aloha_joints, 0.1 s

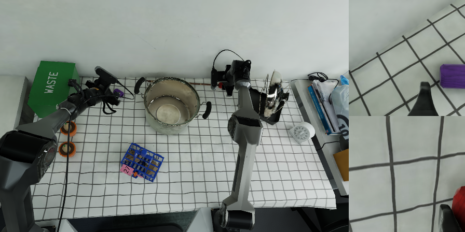R joints -9 152 -142 -3 66 -96, 576 -422 38, 29 -12 -95, 95 -6 30, 30. L joints -18 121 -81 -39 10 55, 519 97 79, 63 -32 -71, -57 -81 -15, 59. Camera -1 12 864, 44 -19 -88, -10 -98 16
[-0.313, 2.114, -1.413, -0.677, 0.167, 0.957, 0.59, -0.159, 2.645, -2.473, -0.058, 1.153, -1.669, 0.30]

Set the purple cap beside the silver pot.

[-0.296, 2.139, -1.459, -0.649, 0.271, 0.882, 0.60, -0.159, 2.645, -2.473, -0.058, 1.153, -1.669, 0.00]
